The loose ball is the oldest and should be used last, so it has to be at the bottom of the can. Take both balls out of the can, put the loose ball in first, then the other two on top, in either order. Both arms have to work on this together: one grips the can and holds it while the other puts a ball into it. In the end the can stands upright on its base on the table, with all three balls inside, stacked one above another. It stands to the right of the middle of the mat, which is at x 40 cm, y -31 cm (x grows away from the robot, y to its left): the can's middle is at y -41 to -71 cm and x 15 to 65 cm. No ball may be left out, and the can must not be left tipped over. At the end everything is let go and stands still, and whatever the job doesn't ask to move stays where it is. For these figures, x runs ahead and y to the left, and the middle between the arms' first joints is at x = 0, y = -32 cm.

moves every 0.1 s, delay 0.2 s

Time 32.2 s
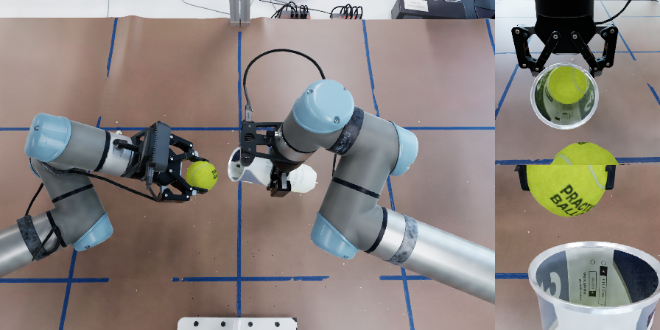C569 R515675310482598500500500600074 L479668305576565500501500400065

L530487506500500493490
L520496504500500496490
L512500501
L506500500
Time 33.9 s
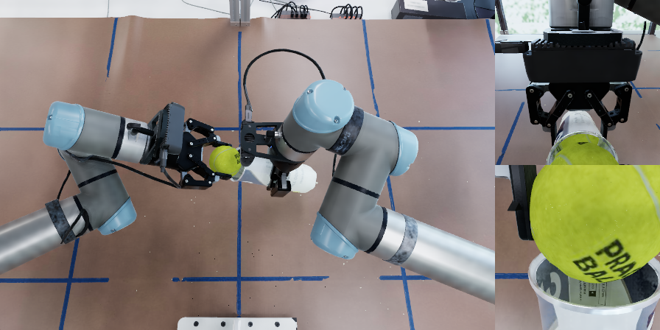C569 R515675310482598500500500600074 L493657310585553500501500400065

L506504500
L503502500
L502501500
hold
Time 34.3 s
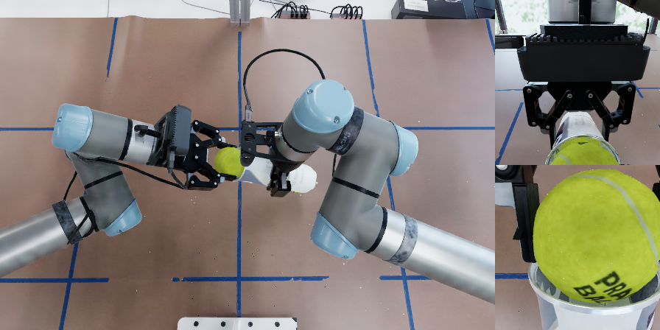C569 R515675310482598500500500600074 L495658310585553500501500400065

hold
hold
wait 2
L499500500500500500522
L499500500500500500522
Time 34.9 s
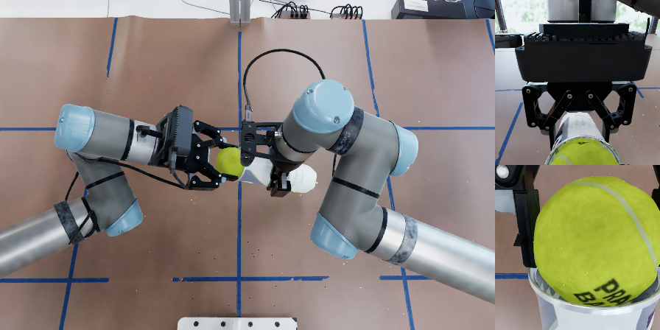C569 R515675310482598500500500600074 L496659310585553500500500400065

L491495500500500500522
L483490500500500500522
L464479500500500500522
L448468502500500500509
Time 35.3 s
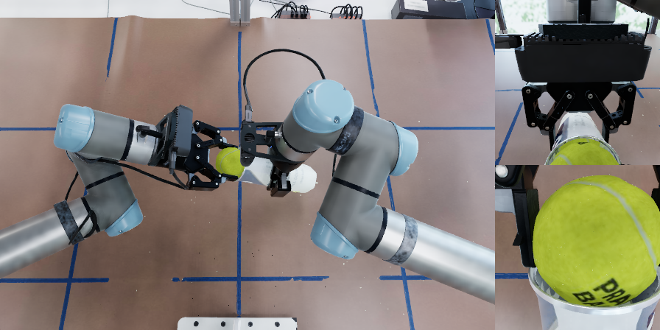C569 R515675310482598500500500600074 L496658309585553500500500400071

R502499500501502503490 L435460502
R504498500502503506490 L427455502
R508495500504507513490 L433459501
R512491501506511519490 L441464501
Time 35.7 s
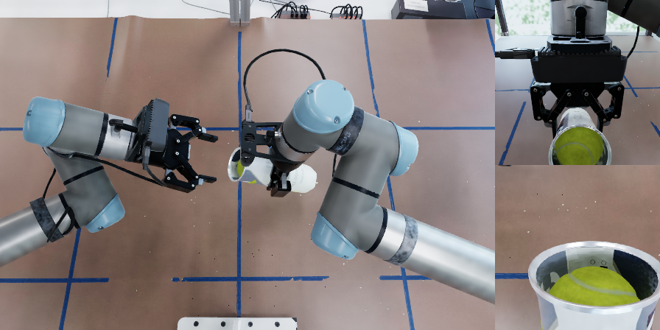C569 R515675310482598500500500600074 L487653309585553500500500400087

R516488502508515526490 L459474500
R520484503510517531490 L474484500
R522482503511519534490 L485491501
R524480502511520536490 L492495501
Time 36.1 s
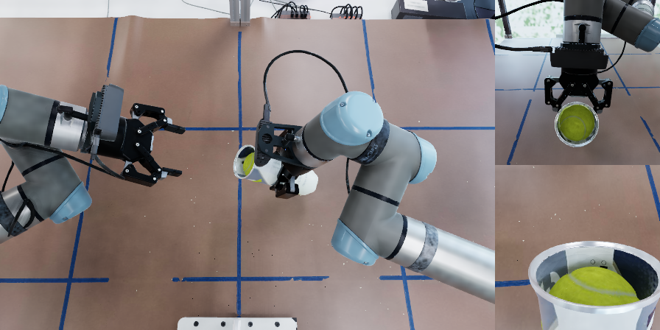C569 R517675310471596505507497600074 L472644309585553500500500400087

R524480500511521538490 L496498501
R525479500511521538490 L498499501
R526480501511521538490
R527480501511521538490
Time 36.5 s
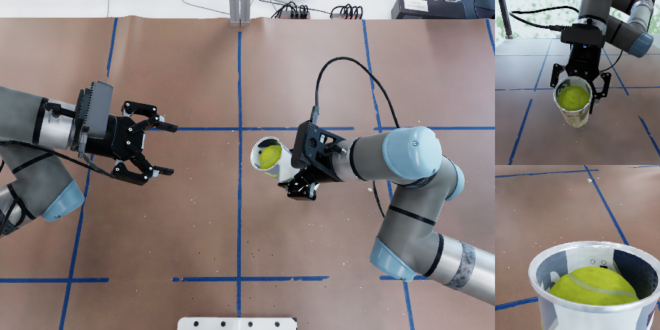C569 R522670311445581522527492596074 L469641309585553500500500400087

R527483501511521537490
R527485501511520536490
R522501500509516529490
R518516500506512522490
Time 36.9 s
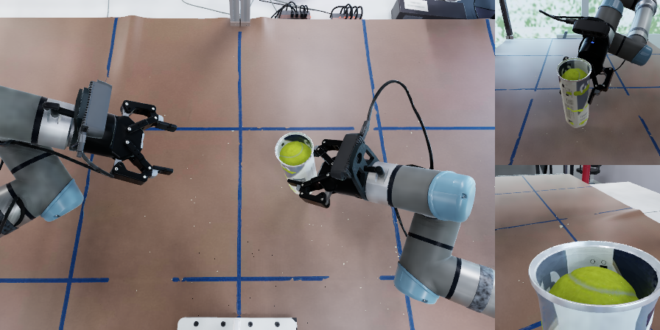C569 R528666311429557540545494589074 L468641310585553500500500400087

R512524500504508514490
R507528499502504508490
R503524499501502504490
R501520499
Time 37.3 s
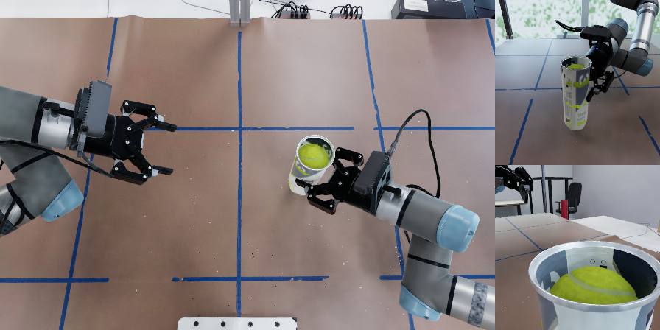C569 R533668312424540551556499583074 L468641310585553500500500400087

R500513500
R500508500
R500504500
R500502500
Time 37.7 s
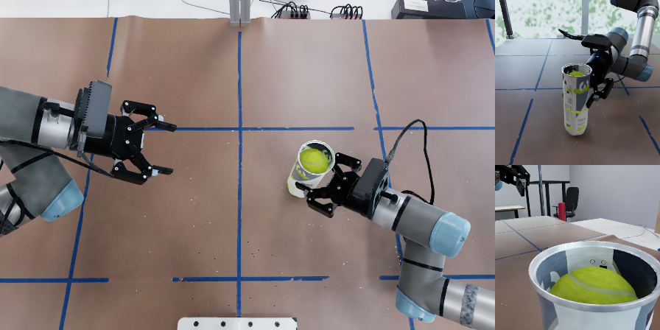C569 R533673312424537552557500582074 L468641310585553500500500400087

hold
hold
hold
hold
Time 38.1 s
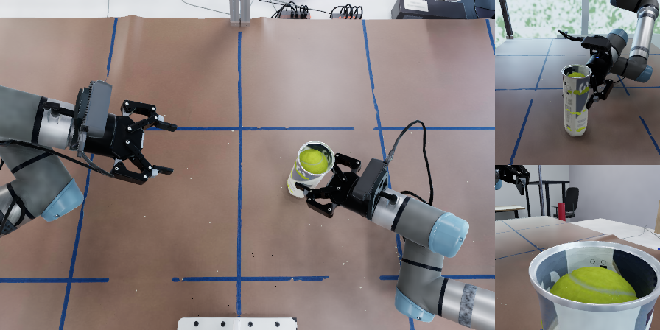C569 R533673312423537553557500582074 L468641310585553500500500400087

hold
R500500499500500500514
R500500499500500500514
R500500499500500500514
R500500499500500500514
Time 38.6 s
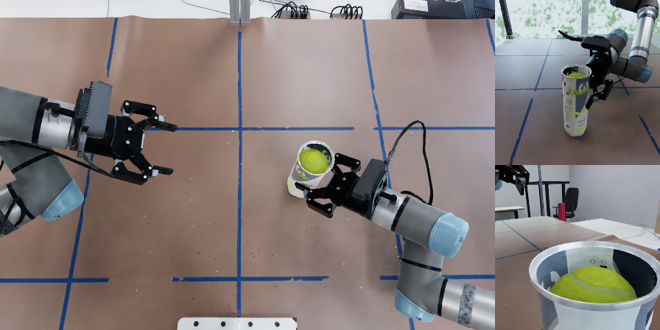C569 R533673312423537553557500582074 L468641310585553500500500400087

R508497494500500500513
R515493490
R527486481
R537480475
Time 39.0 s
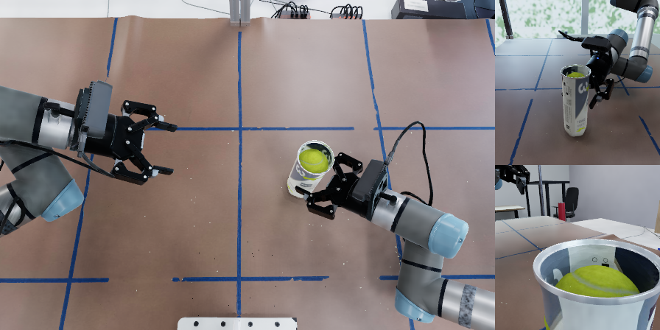C569 R533674311423537553557500582088 L468641310585553500500500400087

R549474466
R558470460
R555471462
R550473465
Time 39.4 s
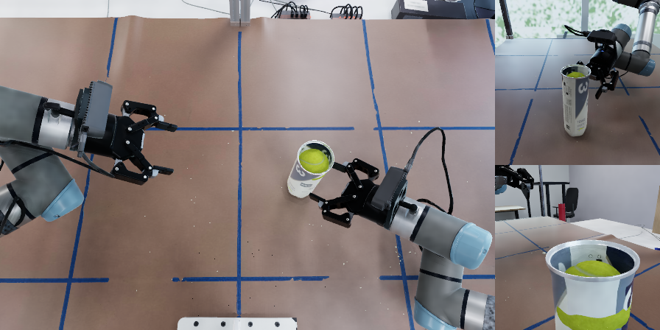C569 R542670305424537553557500582088 L468641310585553500500500400087

R535480476
R522486485
R512492492
R506495496
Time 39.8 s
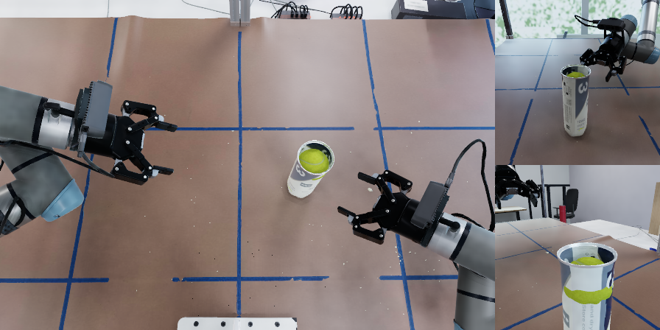C569 R554664297424537553557500582088 L468641310585553500500500400087

R503497498
R501498499
hold
hold
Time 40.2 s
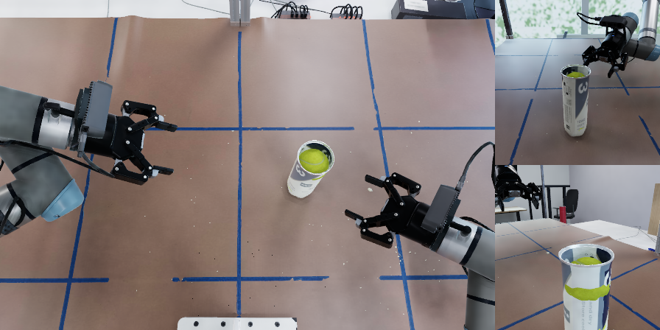C569 R556663296424537553557500582088 L468641310585553500500500400087

hold
hold
hold
hold
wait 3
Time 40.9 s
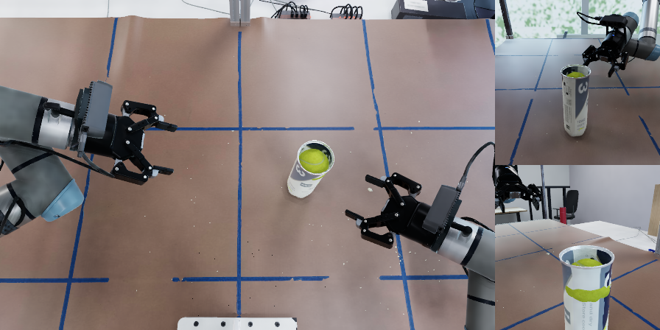C569 R556662296423537553557500582088 L468641310585553500500500400087

hold
hold
hold
hold
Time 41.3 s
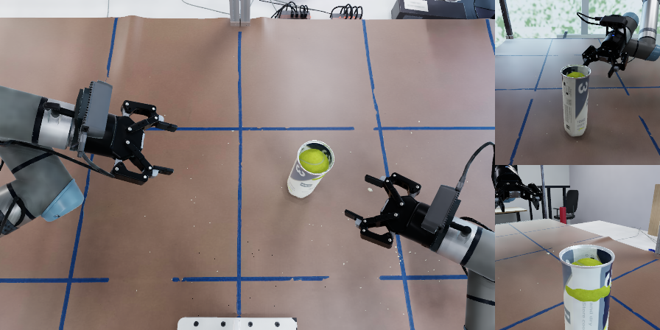C569 R556662296423537553557500582088 L468641310585553500500500400087

hold
hold
hold
hold
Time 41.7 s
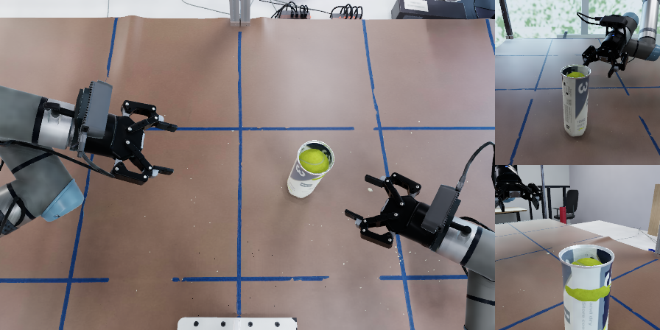C569 R556663296424537553557500582088 L468641310585553500500500400087

done
